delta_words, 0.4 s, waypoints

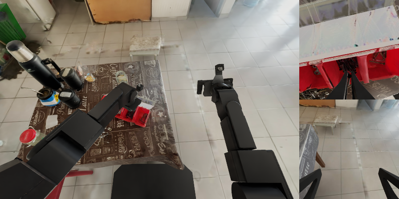R 291 516 394, 8 55 83, 99 -13 -1, 99. L -99 638 311, 0 100 0, 84 0 -54, 6. Base. Camera 704, 0 87 50, 100 0 0

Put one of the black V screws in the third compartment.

L left 5 down 20 near 2 tipnear 1 ccw 1 tipleft 1 close 6 B500500500
